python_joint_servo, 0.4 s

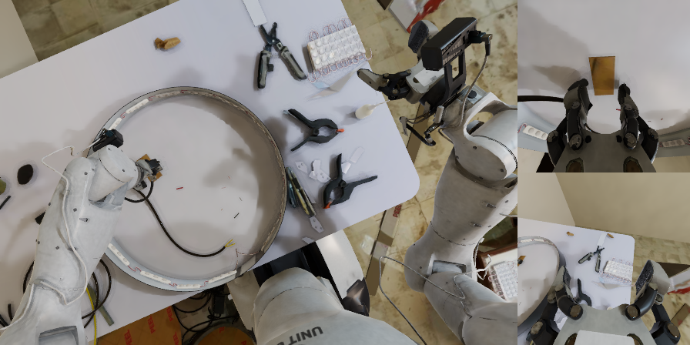R joints -87 -76 120 -127 -49 -26 59, 456 -342 287, 92 26 -28, 27 -96 0, 120. L joints 26 -56 -16 -72 10 44 -68, 465 237 19, 4 2 -100, 18 -98 -1, 50. Camera 341 -40 759, 0 0 -100, -40 -91 0
right.servo_j([-1.524, -1.319, 2.096, -2.219, -0.863, -0.452, 1.037])
right.gripper.move(0.120)
left.servo_j([0.460, -0.969, -0.284, -1.256, 0.182, 0.766, -1.194])
left.gripper.move(0.050)

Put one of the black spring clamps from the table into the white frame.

right.servo_j([-1.559, -1.306, 2.109, -2.215, -0.840, -0.516, 1.030])
left.servo_j([0.440, -0.950, -0.282, -1.286, 0.183, 0.779, -1.222])
left.gripper.move(0.053)
